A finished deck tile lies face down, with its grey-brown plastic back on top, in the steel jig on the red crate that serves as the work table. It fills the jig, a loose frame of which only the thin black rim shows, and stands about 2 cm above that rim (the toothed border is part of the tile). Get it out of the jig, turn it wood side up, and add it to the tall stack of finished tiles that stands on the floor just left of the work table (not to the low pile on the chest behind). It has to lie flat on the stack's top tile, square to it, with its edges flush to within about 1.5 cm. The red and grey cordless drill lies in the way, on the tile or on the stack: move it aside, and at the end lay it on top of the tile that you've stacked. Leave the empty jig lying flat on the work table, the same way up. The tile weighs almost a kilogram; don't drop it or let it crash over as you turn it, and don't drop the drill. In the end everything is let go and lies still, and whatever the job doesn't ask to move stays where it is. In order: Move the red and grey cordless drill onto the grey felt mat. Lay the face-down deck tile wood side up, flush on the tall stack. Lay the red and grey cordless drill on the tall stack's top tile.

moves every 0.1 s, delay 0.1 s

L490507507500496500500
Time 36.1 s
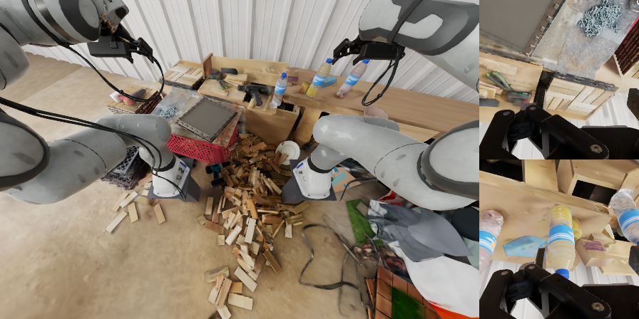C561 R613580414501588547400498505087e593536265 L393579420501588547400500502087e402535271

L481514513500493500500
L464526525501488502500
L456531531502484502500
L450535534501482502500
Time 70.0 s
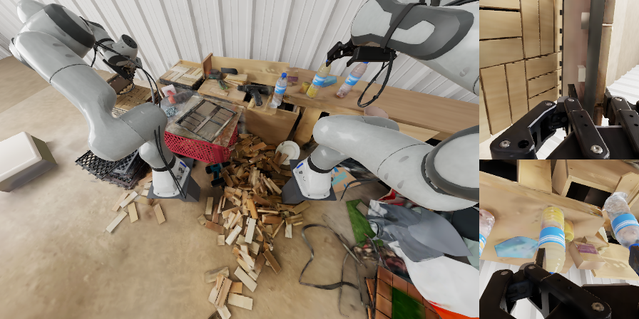C561 R610581415500588548400499503087e595537265 L289637502426562526442422521027e358546381

R511498498 L491497506502500505490
R503502498 L493494504501500503490
R498504498 L496491503
R499504499 L497491503
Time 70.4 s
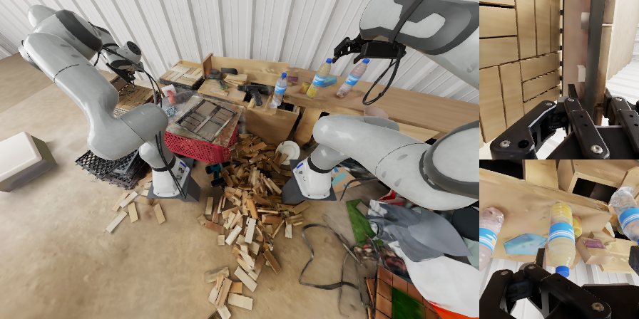C561 R614579414501588548400498505087e594536265 L287639503424559527445419520027e359549383

R499504499 L497491502
R499503499 L497491502
L497493502
L498497501
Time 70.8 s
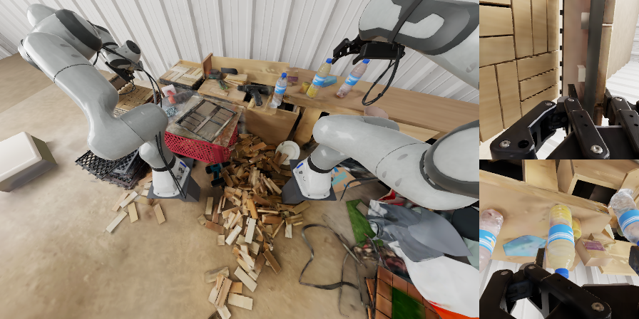C561 R613580414501588547400498505087e594536265 L286638504423558527445419520027e359548383

hold
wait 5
L506506498
L511512496499499501490
L513515495
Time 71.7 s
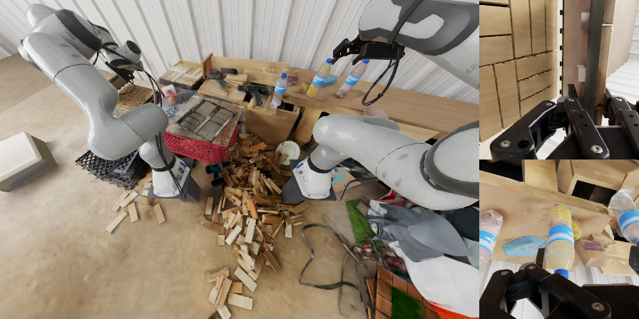C561 R613580414501588547400498505087e594536265 L287639504423557527446418520027e359548383

L510512495
L507511496
L507514495
L507513495499500498536
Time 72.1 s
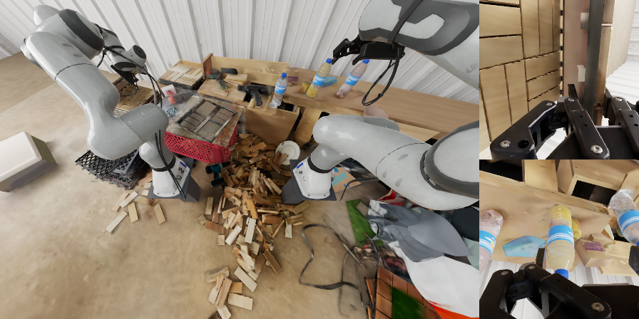C561 R613580414501588547400498505087e594536265 L290642503421556527448417519027e360548385

L506511496499500498536
L503508496499500498536
L502507497499499498529
L505513495500499498520
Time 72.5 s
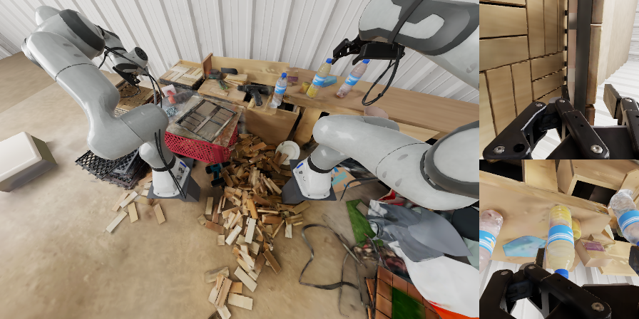C561 R613580414501588547400498505087e594536265 L291644502422556527447417520047e360549385

L509520493500500499512
L514531492
L515536493
L512542494
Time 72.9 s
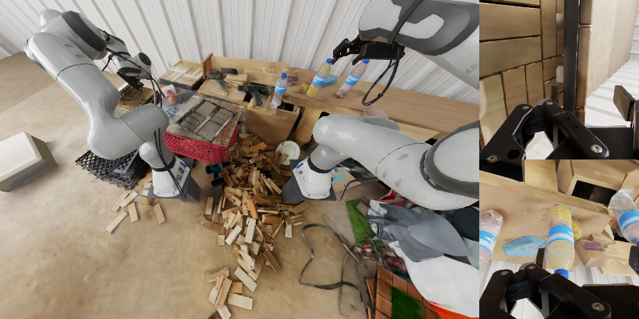C561 R613580414501588547400498505087e594536265 L295651501422556527447417520063e360550386

L509545495
L503544496
L500541498e501524514
L497530500e502519511
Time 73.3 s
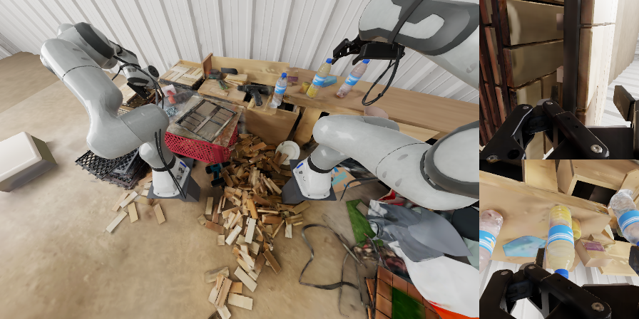C561 R613580414501588547400498505087e594536265 L298668499422556527447417520063e359558390

L498523501
L498515499
L498513497
L505508496
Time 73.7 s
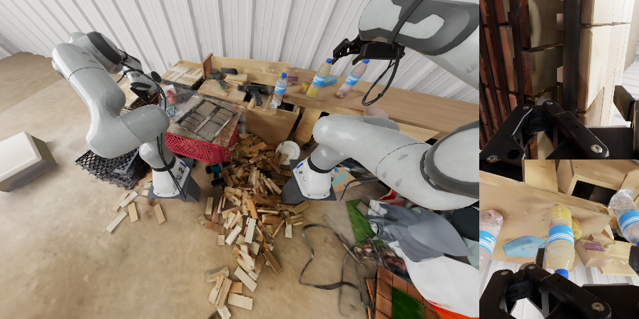C561 R613580414501588547400498505087e594536265 L297675500422556527448417520063e360563393

L510505495
L514504493
L514504492
L513505492
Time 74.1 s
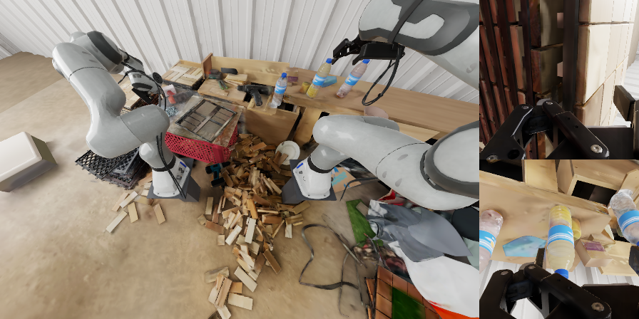C561 R613580414501588547400498505087e594536265 L300676499422556528447417520063e361563393

L511505492
L513502492
L515500491
L514494491497499495524
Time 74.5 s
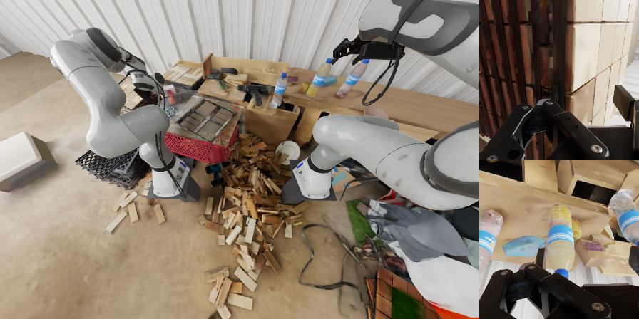C561 R613580414501588547400498505087e594536265 L304675498422556528448417519063e362560393

L510488491496499492524
L509473492495500486523
L511466490495501483514
L511471490495501485505
